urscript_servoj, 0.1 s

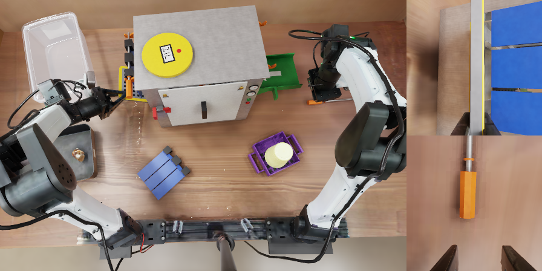R joints -7 120 99 -65 12 75, 409 -342 90, 2 -22 -97, -99 -12 1, 28. L joints 24 112 64 -18 65 -13, 414 284 110, 56 -74 -37, 4 -42 91, 7. Camera 64 30 783, 30 0 -96, -2 -100 -1
servoj([-0.1266, 2.1023, 1.7268, -1.1345, 0.2137, 1.3056]) # right
rq_move(180) # right
servoj([0.4246, 1.9512, 1.1161, -0.3141, 1.1391, -0.2273]) # left
rq_move(236) # left

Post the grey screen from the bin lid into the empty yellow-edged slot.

servoj([-0.1318, 2.1486, 1.7882, -1.1361, 0.2375, 1.3367]) # right
rq_move(178) # right
rq_move(255) # left
